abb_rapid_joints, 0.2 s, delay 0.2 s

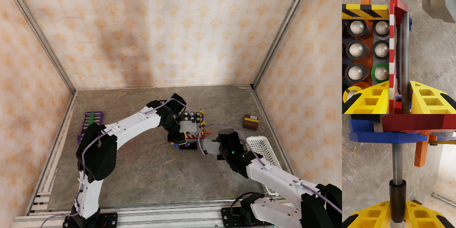R joints 22 63 26 -7 19 -73, 292 -240 102, 74 -3 -67, 67 -2 74, 15. L joints -41 118 100 -50 21 45, 303 -71 130, 0 -49 -87, -100 5 -3, 20. Camera -119 16 833, 62 -4 -78, -5 -100 2
T_ROB_R: MoveAbsJ [22.3,62.9,25.6,-7.5,18.5,-72.9], vmax, fine, tool0;
T_ROB_R: g_MoveTo 15.0;
T_ROB_L: MoveAbsJ [-40.7,118.1,100.0,-50.4,21.2,45.3], vmax, fine, tool0;
T_ROB_L: g_MoveTo 20.2;

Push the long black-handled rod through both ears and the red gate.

T_ROB_R: MoveAbsJ [23.7,64.1,26.3,-7.4,19.2,-71.4], vmax, fine, tool0;
T_ROB_R: g_MoveTo 11.0;
T_ROB_L: g_MoveTo 0.0;
